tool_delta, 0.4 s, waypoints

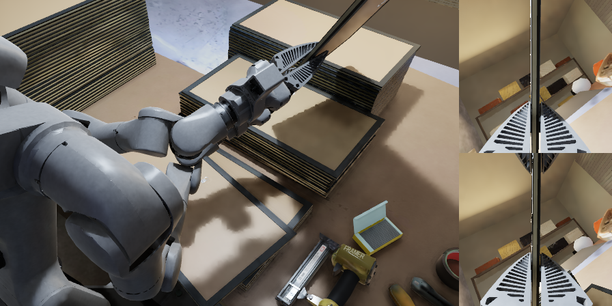R 170 571 807, 80 -32 50, 59 54 -60, 16. L 187 438 704, 79 -20 58, 58 54 -61, 15. Camera 921, 0 73 68, 100 0 0

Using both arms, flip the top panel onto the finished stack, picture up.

R454467527496493552484 L440540545504492552485
